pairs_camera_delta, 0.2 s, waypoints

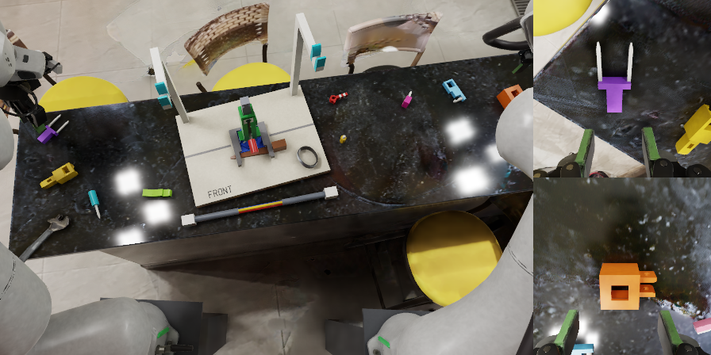R 659 -239 951, 0 32 95, 34 89 -31, 68. L -585 -138 938, -13 53 84, 84 51 -19, 41. Camera 917, -1 -32 -95

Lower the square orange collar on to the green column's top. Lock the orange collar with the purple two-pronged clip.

R: rotation rx=+0.0 ry=+0.1 rz=+0.0 grip=-1 | L: position x=-3 y=+3 z=+15 rotation rx=+0.6 ry=+1.3 rz=+2.8 grip=+1
